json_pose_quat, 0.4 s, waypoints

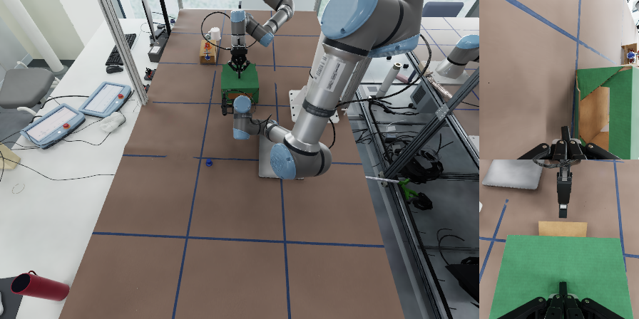R 428 -109 129, -3 34 -94, 100 7 0, 0. L 413 76 51, 4 -69 -72, 5 -72 69, 0. Camera 378 1109 1013, 2 -58 -82, -100 -4 -1
{"right": {"position": [0.428, -0.109, 0.129], "rotation": [0.128, -0.671, -0.721, -0.118], "gripper": 0.000}, "left": {"position": [0.413, 0.076, 0.051], "rotation": [0.374, 0.927, 0.030, 0.011], "gripper": 0.000}}

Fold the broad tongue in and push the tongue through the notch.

{"left": {"position": [0.414, 0.064, 0.046], "rotation": [0.375, 0.926, 0.029, 0.012]}}
